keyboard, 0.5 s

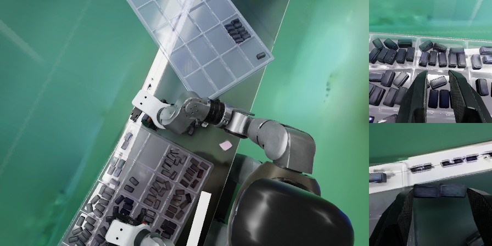R -104 816 209, -49 82 30, 53 0 85, 53. L -187 786 -83, -76 55 35, 41 -1 91, 20. Camera 881, 0 98 22, 100 0 0

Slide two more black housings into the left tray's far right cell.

R> a21 f12 s48 k2 q4 x6 L> w1 x1
